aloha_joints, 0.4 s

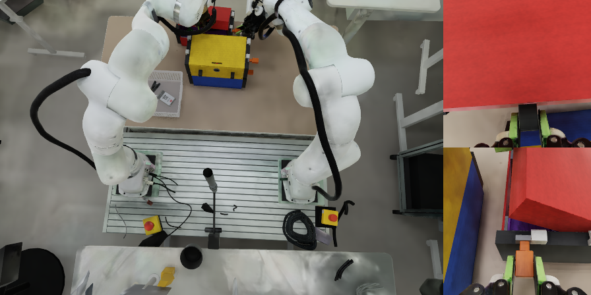R joints 28 23 -12 -105 67 126 -109, 624 -73 112, 6 76 -64, 100 -8 0, 20. L joints -66 21 43 -99 -13 124 -13, 605 95 152, 17 -2 -99, -9 -100 0, 19. Camera -173 -29 1164, 22 1 -98, 4 -100 0
[-1.155, 0.366, 0.758, -1.727, -0.219, 2.169, -0.225, 0.24, 0.483, 0.393, -0.209, -1.836, 1.173, 2.194, -1.905, 0.24]

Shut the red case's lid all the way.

[-1.080, 0.459, 0.710, -1.666, -0.312, 2.047, -0.173, 0.00, 0.483, 0.393, -0.209, -1.836, 1.174, 2.196, -1.904, 0.00]
